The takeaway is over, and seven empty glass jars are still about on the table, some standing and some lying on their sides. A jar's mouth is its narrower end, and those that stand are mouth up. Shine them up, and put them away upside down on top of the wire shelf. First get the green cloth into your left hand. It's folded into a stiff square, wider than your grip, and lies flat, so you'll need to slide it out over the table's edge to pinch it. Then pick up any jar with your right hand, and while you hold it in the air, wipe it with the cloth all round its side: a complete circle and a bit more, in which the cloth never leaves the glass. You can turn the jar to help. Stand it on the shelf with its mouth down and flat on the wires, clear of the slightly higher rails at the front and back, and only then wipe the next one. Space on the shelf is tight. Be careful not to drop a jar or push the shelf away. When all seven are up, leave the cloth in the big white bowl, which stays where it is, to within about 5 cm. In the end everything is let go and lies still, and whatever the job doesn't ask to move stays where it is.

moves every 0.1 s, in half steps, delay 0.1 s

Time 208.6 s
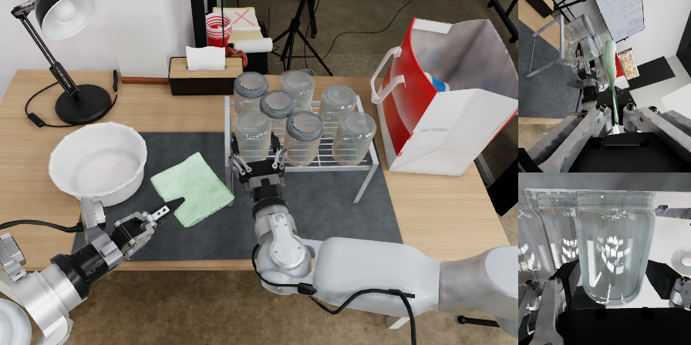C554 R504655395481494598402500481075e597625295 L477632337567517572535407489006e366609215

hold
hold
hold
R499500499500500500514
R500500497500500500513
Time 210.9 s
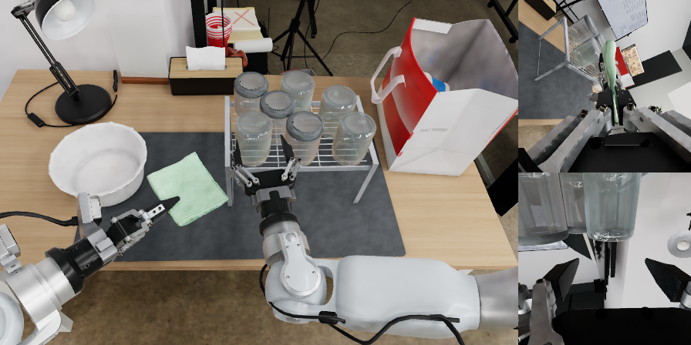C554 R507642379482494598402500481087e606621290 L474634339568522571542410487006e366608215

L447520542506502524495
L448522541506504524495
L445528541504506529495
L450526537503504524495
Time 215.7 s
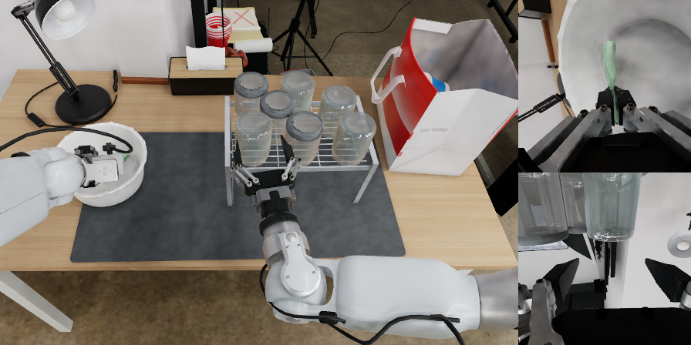C554 R507642379482494598402500482087e606621290 L413696402491573568511568428006e416579284

L500504506
L501500504
L500498503
hold
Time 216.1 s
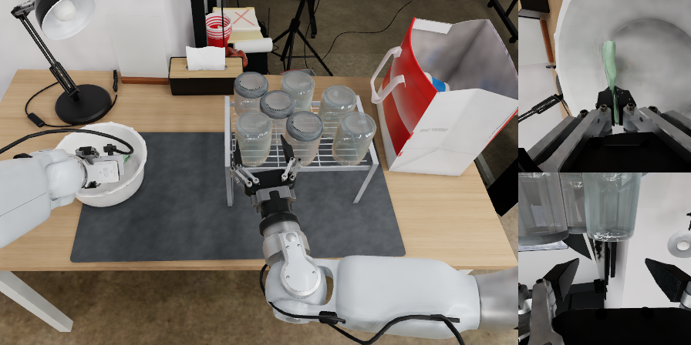C554 R507642379482494598402500482087e606621290 L413697402491573568511569428006e416580284

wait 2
L501498501500500500540
L500498500500500500540
L500506494485500498534
L501516489470500497515
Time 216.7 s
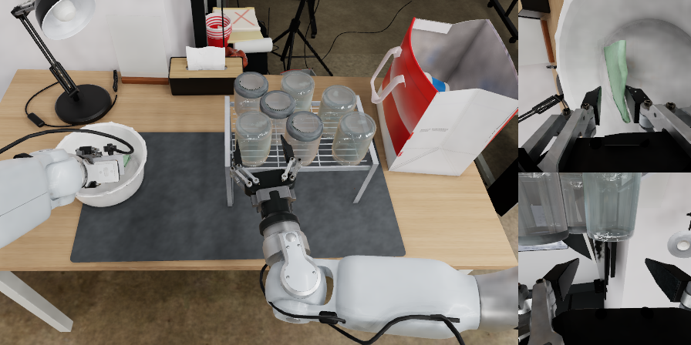C554 R507642379482494598402500482087e606621290 L413697402492575566511567426037e417580285

L499510496468500497500
L498512494466500495500
L496512493468500497500
L498512491468500497500
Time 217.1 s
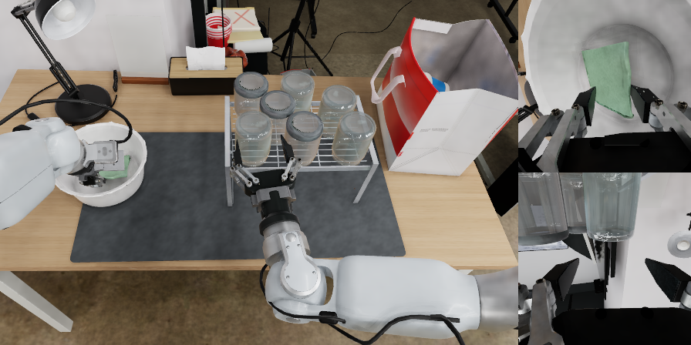C554 R507642379482494598402500482087e606621290 L414701398495589545512545412046e421585289

L499512487466500498500
L498510489466498498500
L499462487482498498500
L498416486
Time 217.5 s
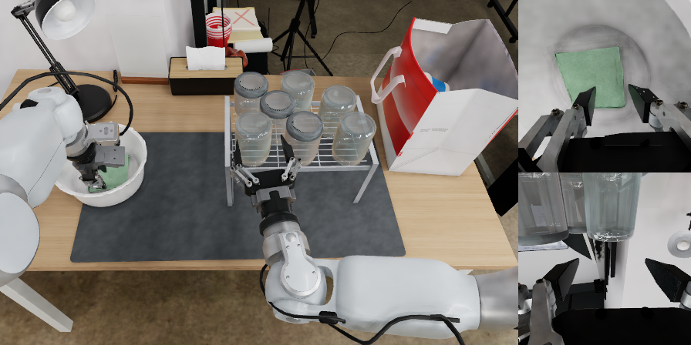C554 R507642379482494598402500482087e606621290 L415704393497598522513522403046e426593294

L498386477
L499390469
L500414470
L498432477
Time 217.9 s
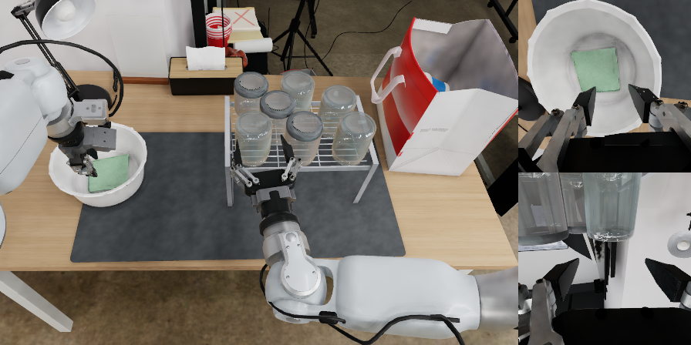C554 R507642379482494598402500482087e606621290 L415684389498597522514522404046e425581289

L497466487
L495490494
L495502494
L495502497
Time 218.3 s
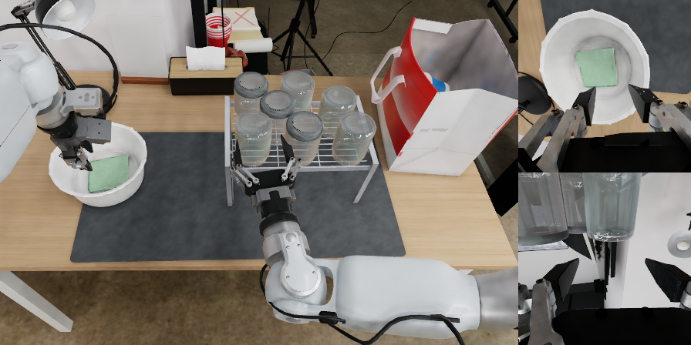C554 R507642379482494598402500482087e606621290 L415677387498597522514522404046e425575286

L495500497
L494500500
L496500498
hold
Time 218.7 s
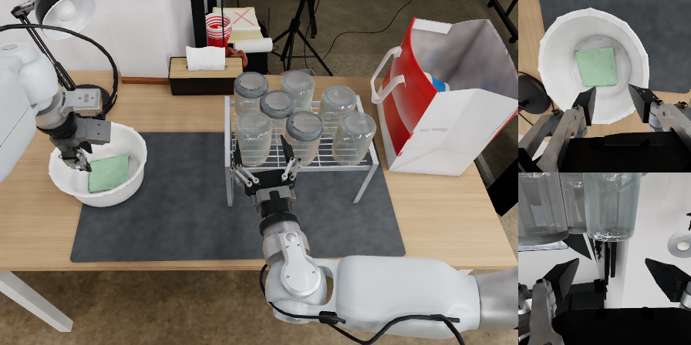C554 R507642379482494598402500482087e606621290 L415677387497597522514522403046e425575286

hold
hold
hold
hold
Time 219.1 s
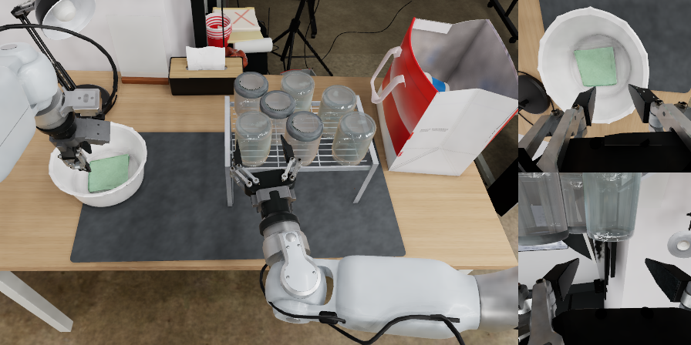C554 R507642379482494598402500482087e606621290 L415677387497598522514522403046e425575286

hold
hold
hold
hold
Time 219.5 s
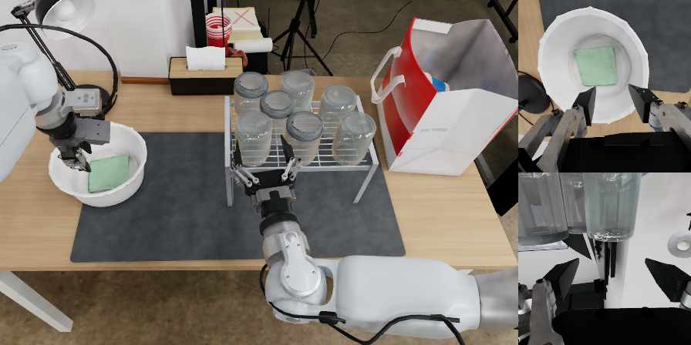C554 R507642379482494598402500482087e606621290 L415677387497598522514522403046e425575286

hold
hold
hold
hold
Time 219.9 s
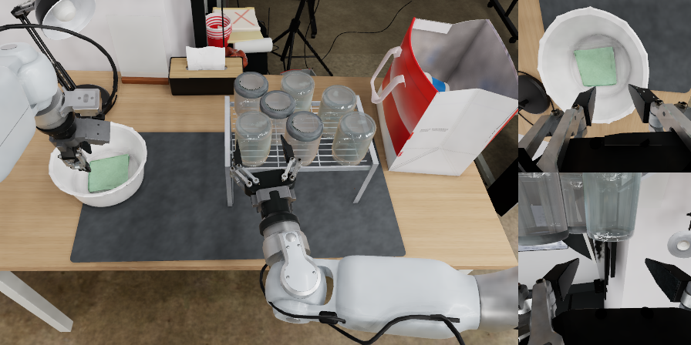C554 R507642379482494598402500482087e606621290 L415677387497598522514522403046e425575286

done
